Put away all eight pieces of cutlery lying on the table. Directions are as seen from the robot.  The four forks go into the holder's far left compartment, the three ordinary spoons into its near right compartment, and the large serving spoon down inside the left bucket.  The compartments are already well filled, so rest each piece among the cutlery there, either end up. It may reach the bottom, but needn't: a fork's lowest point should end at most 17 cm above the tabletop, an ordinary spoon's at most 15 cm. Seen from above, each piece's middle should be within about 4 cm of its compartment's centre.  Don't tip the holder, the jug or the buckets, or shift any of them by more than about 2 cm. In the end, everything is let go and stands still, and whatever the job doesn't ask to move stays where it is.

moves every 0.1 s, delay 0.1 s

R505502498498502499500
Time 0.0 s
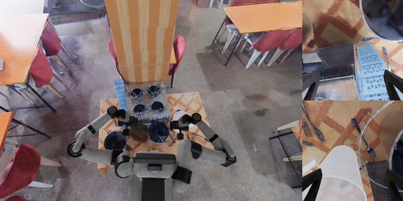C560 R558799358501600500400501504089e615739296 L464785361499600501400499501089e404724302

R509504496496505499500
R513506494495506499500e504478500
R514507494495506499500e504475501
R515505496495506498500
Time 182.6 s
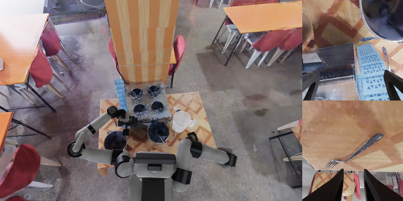C560 R602836347552585510482499598028e613734293 L464785361499600501400499501089e404724302

R499505500
R499505500500502500500
R499505500
R500505500500502500500
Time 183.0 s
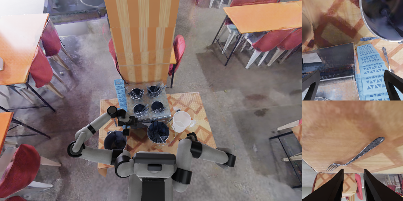C560 R602838347552585509484499599028e613736294 L464785361499600501400499501089e404724302

R500505500499502500500
R500504500500503499500
R499504500
R499502500
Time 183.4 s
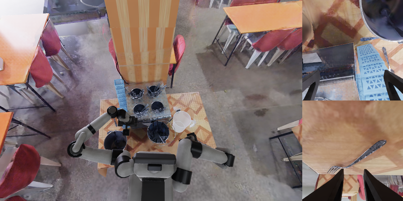C560 R602839347553584508486500599028e612738294 L464785361499600501400499501089e404724302

hold
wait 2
R503496503500503503500
R506492505500505506500
R508488509502506508500
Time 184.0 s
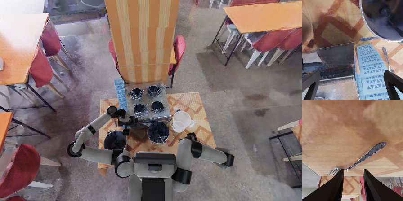C560 R602839347551586506490500599028e612738294 L464785361499600501400499501089e404724302

R508491505501504505500
R507492505501504505472
R505492505501506508472
R508487510503507508485
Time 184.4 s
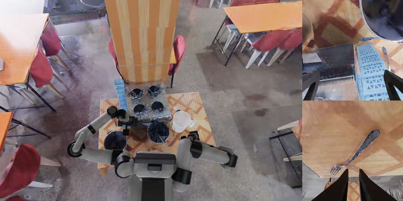C560 R605836349543590503497498600007e614732293 L464785361499600501400499501089e404724302

R509488509504509508500
R507490509504510509500
R505492508503507507500
R504499505502503504500
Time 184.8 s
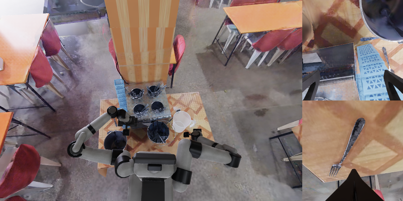C560 R607833352532595503511493599000e615727293 L464785361499600501400499501089e404724302

R502504504502502502500
R502506504
R501506503501502502500
R498507503501502503500
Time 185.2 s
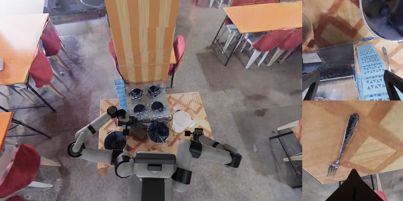C560 R609833353531595504514492599000e615726293 L464785361499600501400499501089e404724302

R499505503
R498505502501501502500
R498506503
R499505503501501502500
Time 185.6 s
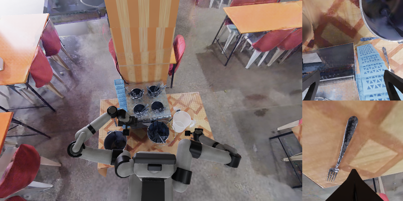C560 R609835354529596504516491598000e615728293 L464785361499600501400499501089e404724302

R499505503
R498504502
R499504503501501502500
R499504504501501502500
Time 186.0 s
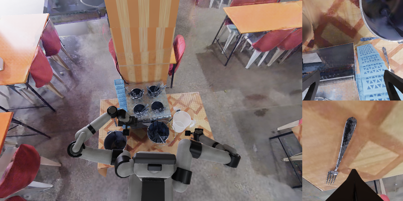C560 R610837354527596504517491598000e615729293 L464785361499600501400499501089e404724302

R500505503501502502500
R498506502
R497505502501501502500
R498503502
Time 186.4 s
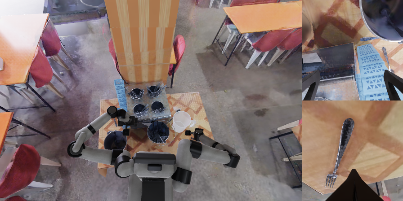C560 R610839355526596504519491598000e615730293 L464785361499600501400499501089e404724302

R498501502
R499501502
R498500502
R498500502
R498500502
R498500502
R498500502
hold
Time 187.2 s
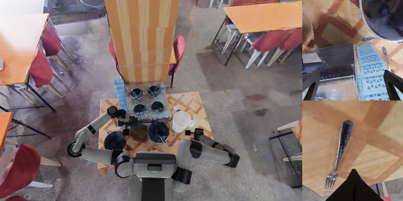C560 R610839355526597504520490598000e615731293 L464785361499600501400499501089e404724302

hold
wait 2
R499506501501501501500
R499511502
R498514501501501501500
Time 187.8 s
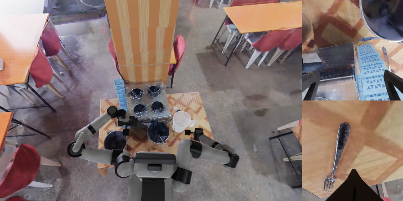C560 R610840356525597506520489597000e615732293 L464785361499600501400499501089e404724302

R496513501501501501500
R498512501
R499513500
R501512500
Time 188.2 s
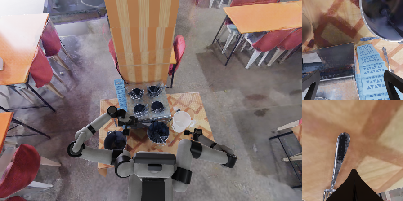C560 R609845357523597506522489597000e614737294 L464785361499600501400499501089e404724302

R500510501
R498505498
R497502494
R496500489499498496500
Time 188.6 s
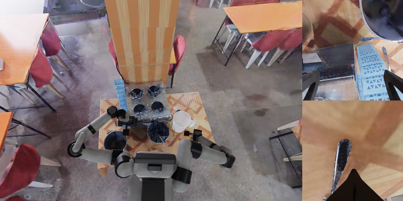C560 R608849357523597506522488597000e613740294 L464785361499600501400499501089e404724302

R494500485496498492500
R494499485495497491500
R492498490496497492500
R494498489496497492500
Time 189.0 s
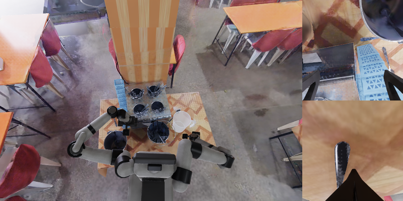C560 R607849351533595503518491598000e612741294 L464785361499600501400499501089e404724302

R495498489496498492500
R496497487496498491500
R497498487496497491500
R499498490496498492500
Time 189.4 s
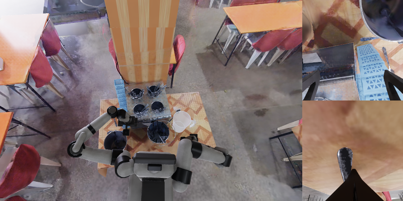C560 R604849345543590498513496599000e611743295 L464785361499600501400499501089e404724302

R501492497498500495500
R501486501
R502481505
R503482504
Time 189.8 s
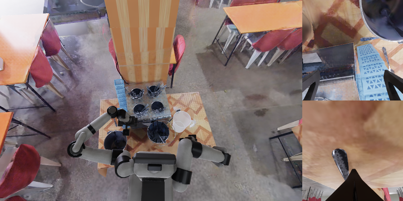C560 R603847344547588496512498599000e610743297 L464785361499600501400499501089e404724302

R505483501500500498514
R503483501500500498513
R502482501500500499511
R502481502
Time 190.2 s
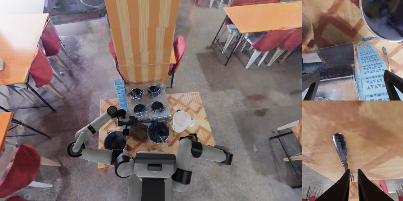C560 R603841344548588496512498599011e611738297 L464785361499600501400499501089e404724302

R503481501
R502482500
R503487500
R498490497500500497517
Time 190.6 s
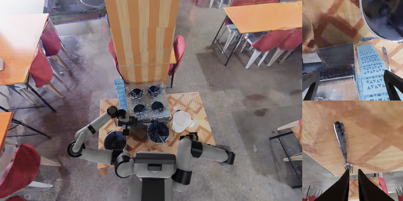C560 R603835345547588496512498599012e612734297 L464785361499600501400499501089e404724302

R494491493499500496517
R490491494499500497510
R489491499
R491492499500499499500
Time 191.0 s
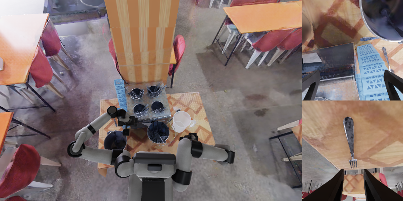C560 R601832342551586495512499599028e611733298 L464785361499600501400499501089e404724302

R495499499
R497504501
R500506500
R501506500
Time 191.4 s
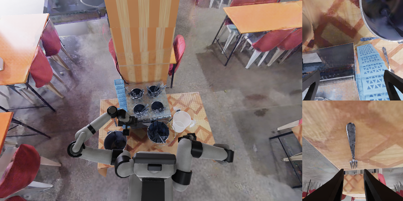C560 R599832341552586494510500599028e611734299 L464785361499600501400499501089e404724302

R500507499e499511498
R499506500e499511498
R499506497499500499500
R499505497
